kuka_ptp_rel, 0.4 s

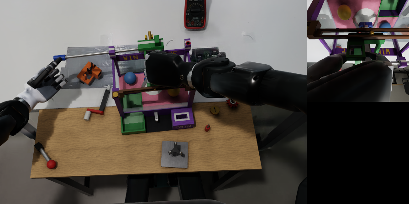R joints -108 -37 117 8 -33 -3 -13, 535 -19 201, 59 2 -81, -5 100 -1, 15, tips -6 92 167, -6 133 176, -16 97 119, -34 98 119, -51 98 109. L joints -72 58 -100 22 -141 -9 -12, 594 260 190, 50 -75 42, 70 6 -71, 15, tips -14 99 168, -14 141 176, 1 103 122, 22 107 121, 38 110 118. Camera 149 -7 872, 40 1 -92, -3 -100 -3

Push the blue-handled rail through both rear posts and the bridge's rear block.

R: GRIP(0.0)
L: PTP_REL {A1 -0.16, A2 -0.69, A3 0.60, A4 -1.14, A5 0.36, A6 -1.12, A7 1.54}
L: GRIP(0.0)
